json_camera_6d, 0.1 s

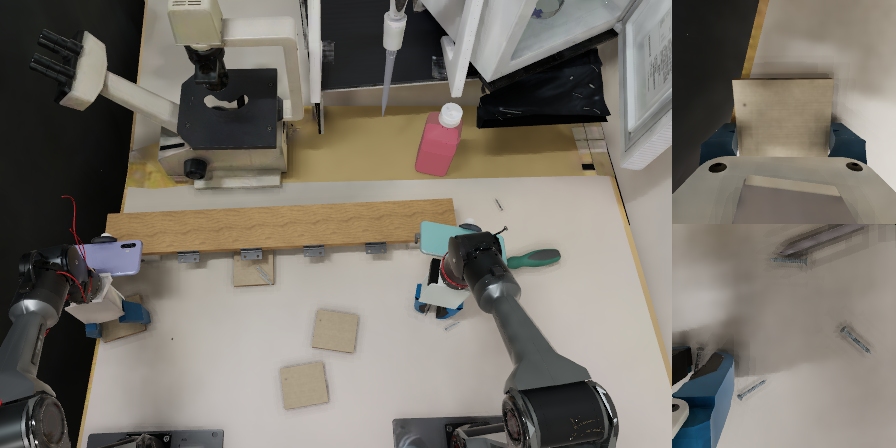R 186 168 974, 1 37 93, 99 15 -7, 17. L -410 193 958, -1 38 93, 95 -27 13, 74. Camera 973, 1 -38 -92
{"right": {"position": [0.186, 0.168, 0.974], "rotation": [0.165, -0.915, 0.369, 0.986, 0.151, -0.067], "gripper": 0.017}, "left": {"position": [-0.410, 0.193, 0.958], "rotation": [-0.299, -0.885, 0.356, 0.954, -0.271, 0.126], "gripper": 0.074}}

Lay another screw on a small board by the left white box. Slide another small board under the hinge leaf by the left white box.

{"right": {"position": [0.183, 0.172, 0.981], "rotation": [0.166, -0.914, 0.370, 0.986, 0.156, -0.056], "gripper": 0.012}, "left": {"position": [-0.410, 0.193, 0.958], "rotation": [-0.299, -0.886, 0.355, 0.954, -0.272, 0.126], "gripper": 0.070}}
